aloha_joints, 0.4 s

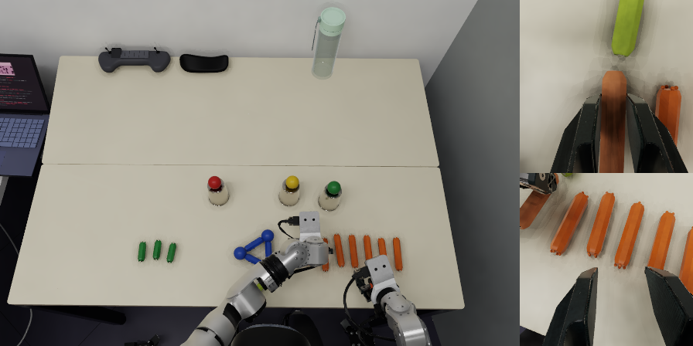R joints 19 -55 -28 -40 59 61 11, 209 -241 72, 67 22 -71, 30 -95 0, 34. L joints -68 -15 -33 50 -88 37 72, 300 -122 25, 41 -5 -91, -3 -100 4, 17. Camera 39 2 1020, 42 -1 -91, -4 -100 -1
[-1.187, -0.257, -0.575, 0.868, -1.544, 0.650, 1.257, 0.20, 0.329, -0.963, -0.497, -0.704, 1.025, 1.073, 0.198, 0.42]

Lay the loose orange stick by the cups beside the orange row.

[-1.176, -0.269, -0.619, 0.923, -1.498, 0.619, 1.190, 0.36, 0.329, -0.963, -0.497, -0.704, 1.025, 1.073, 0.198, 0.42]
